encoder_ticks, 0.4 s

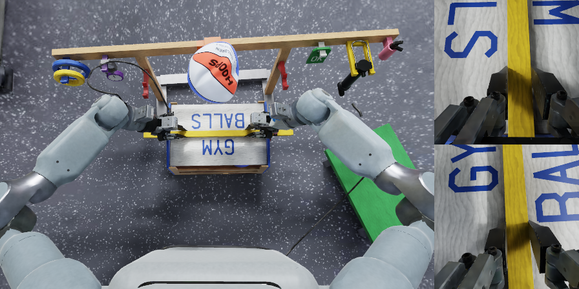R joints -18 44 -39 80 15 -13 -56, 445 -109 196, -2 56 -83, 100 2 -1, 22. L joints 25 -42 32 -79 -17 8 56, 442 114 196, 0 -64 -77, -100 -1 1, 22. Camera 155 -8 1213, 24 1 -97, 0 -100 -1
1846,2552,1602,2961,2221,1894,1406,22,2333,1569,2414,1150,1858,2138,2689,22

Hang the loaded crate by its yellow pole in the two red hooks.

1848,2550,1607,2962,2223,1898,1406,0,2330,1573,2409,1146,1857,2138,2688,0
